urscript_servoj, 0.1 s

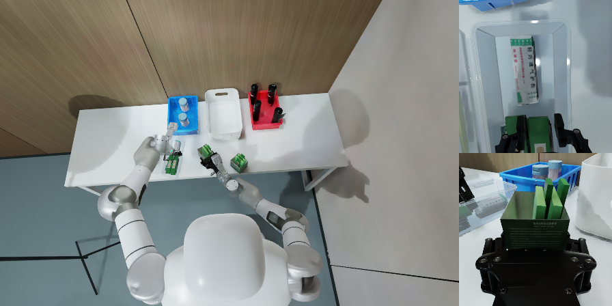R joints 39 8 -72 -54 45 -10 -16, 573 91 52, 82 52 -25, 53 -85 0, 66. L joints -81 26 104 -43 -110 55 9, 596 270 56, 22 -5 -97, -16 -99 1, 34. Camera 64 -21 1286, 39 -1 -92, -5 -100 -1
servoj([0.6798, 0.1412, -1.2581, -0.9508, 0.7854, -0.1778, -0.2716]) # right
rq_move(19) # right
servoj([-1.4085, 0.4549, 1.8165, -0.7468, -1.9154, 0.9560, 0.1587]) # left
rq_move(132) # left

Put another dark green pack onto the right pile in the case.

rq_move(32) # right
servoj([-1.4575, 0.5389, 1.7956, -0.8915, -1.9494, 0.9531, 0.2341]) # left
rq_move(115) # left
